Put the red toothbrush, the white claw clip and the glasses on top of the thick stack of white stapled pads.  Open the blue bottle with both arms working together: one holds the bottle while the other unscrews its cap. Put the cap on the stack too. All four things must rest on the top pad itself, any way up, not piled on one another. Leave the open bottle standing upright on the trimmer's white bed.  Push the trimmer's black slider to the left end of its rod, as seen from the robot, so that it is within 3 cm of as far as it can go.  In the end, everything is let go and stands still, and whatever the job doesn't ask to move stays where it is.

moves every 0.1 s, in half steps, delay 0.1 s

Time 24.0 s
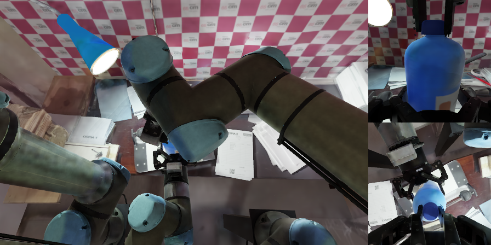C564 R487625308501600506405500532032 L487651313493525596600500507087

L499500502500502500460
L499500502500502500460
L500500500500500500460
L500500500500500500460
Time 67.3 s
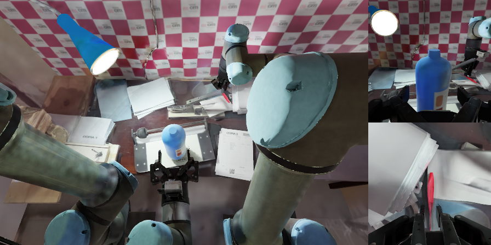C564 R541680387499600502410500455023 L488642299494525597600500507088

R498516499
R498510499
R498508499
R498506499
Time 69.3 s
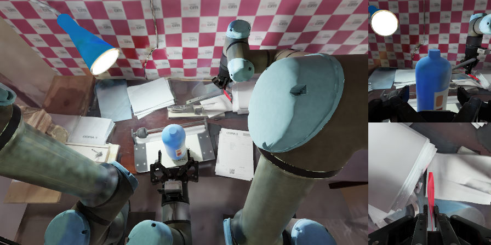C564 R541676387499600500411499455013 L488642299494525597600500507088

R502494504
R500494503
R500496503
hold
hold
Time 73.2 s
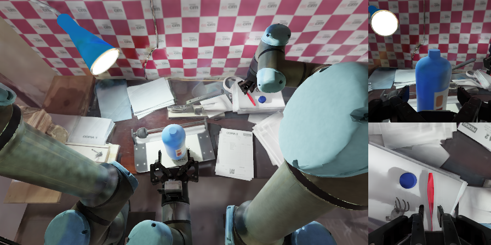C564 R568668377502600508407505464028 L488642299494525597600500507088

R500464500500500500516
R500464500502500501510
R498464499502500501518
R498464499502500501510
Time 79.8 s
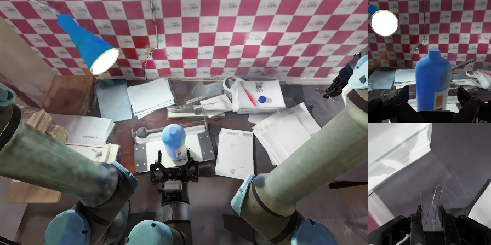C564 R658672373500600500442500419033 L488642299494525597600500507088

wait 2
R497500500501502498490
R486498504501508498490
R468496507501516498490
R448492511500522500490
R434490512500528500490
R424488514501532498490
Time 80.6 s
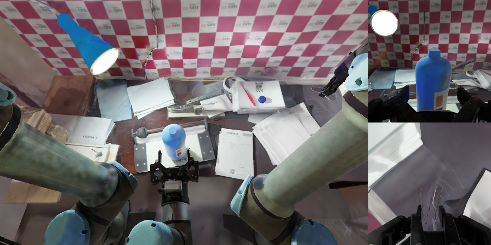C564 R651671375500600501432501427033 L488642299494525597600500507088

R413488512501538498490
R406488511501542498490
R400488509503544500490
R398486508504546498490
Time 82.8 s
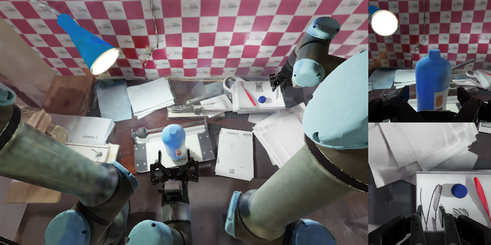C564 R600666376503600507400503500033 L488642299494525597600500507088

R498526499
R498526499
R500516500
R498508499
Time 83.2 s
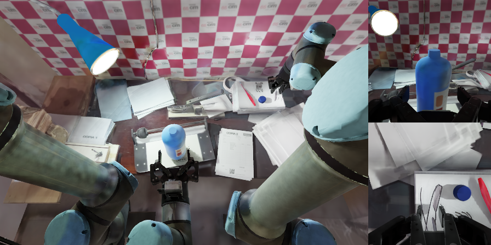C564 R600670376503600507400503500033 L488642299494525597600500507088

R498504499500500500515
R498502499500500500515
R500502500500500500515
R500502500500500500509
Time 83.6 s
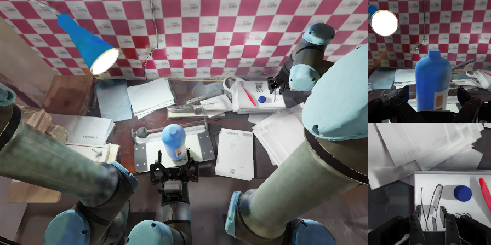C564 R600670375503600507400503500048 L488642299494525597600500507088

R500492500
R498482499
R498472499
R500468500
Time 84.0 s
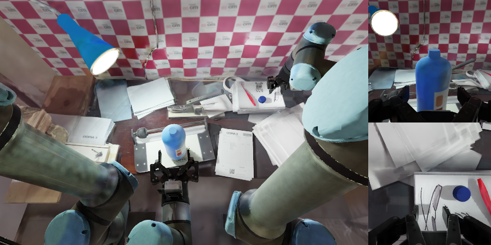C564 R600668375503600506400503500048 L488642299494525597600500507088

R500468500
R498468499
R500470500500500500513
R500470500500500500513
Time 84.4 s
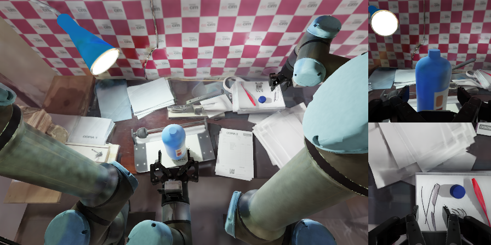C564 R599662375503600506400503500048 L488642299494525597600500507088

R500470500500500500539
R500468500500500500527
R500478500500500500526
R500490500500500500512
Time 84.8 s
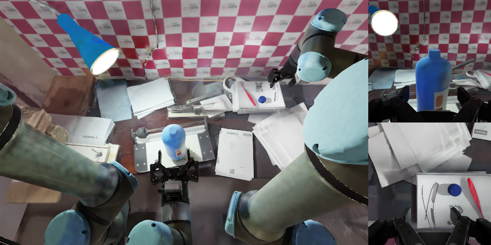C564 R599658375502600506400502500088 L488642299494525597600500507088

hold
hold
R480472496
R435414481495500503500
R396360461489500504500
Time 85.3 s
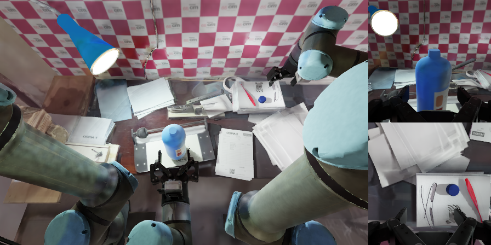C564 R595653374502600505400502500087 L488642299494525597600500507088

R403368456489500504500
R447430473
R485480493
hold
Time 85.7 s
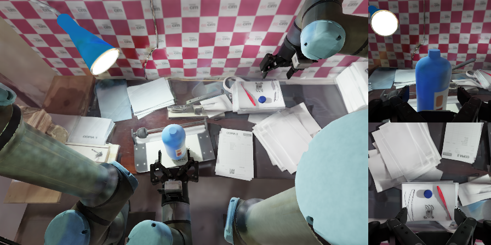C564 R583636368500600500400500500087 L488642299494525597600500507088

hold
hold
hold
hold
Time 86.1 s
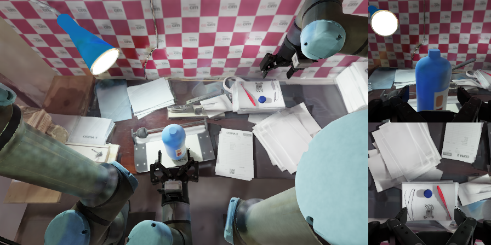C564 R583636368500600500400500500087 L488642299494525597600500507088

hold
hold
hold
hold
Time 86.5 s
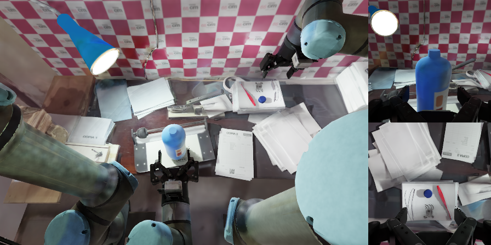C564 R583636368500600500400500500087 L488642299494525597600500507088

hold
hold
hold
hold
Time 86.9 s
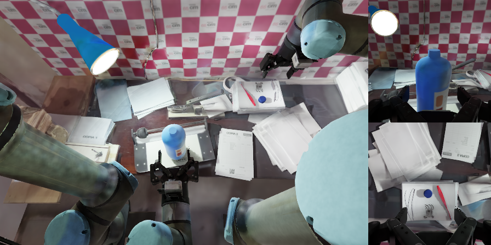C564 R583636368500600500400500500087 L488642299494525597600500507088

done
